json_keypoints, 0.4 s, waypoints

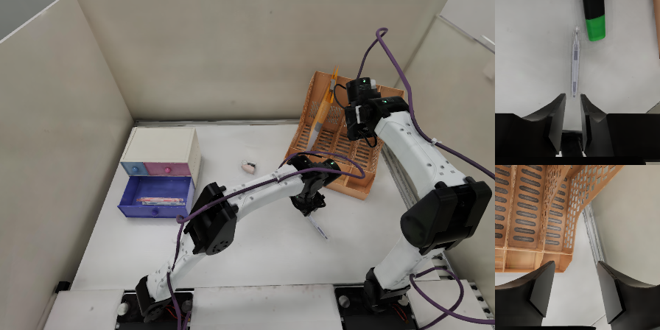R 416 -344 263, 58 -53 -61, -26 -84 48, 54. L 248 -156 90, 28 -14 -95, 49 -83 27, 21. Camera -124 53 795, 62 -2 -78, -3 -100 0
{"right": {"points": [345.9, -279.9, 336.1, 425.5, -313.0, 244.7, 406.0, -375.1, 280.4]}, "left": {"points": [214.4, -139.0, 204.3, 258.4, -173.3, 96.1, 238.0, -139.1, 84.9]}}

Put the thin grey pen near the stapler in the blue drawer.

{"right": {"points": [346.3, -279.7, 336.0, 425.9, -312.8, 244.6, 406.2, -375.2, 280.4]}, "left": {"points": [199.3, -162.0, 176.8, 240.8, -195.1, 67.3, 222.0, -160.1, 57.2]}}
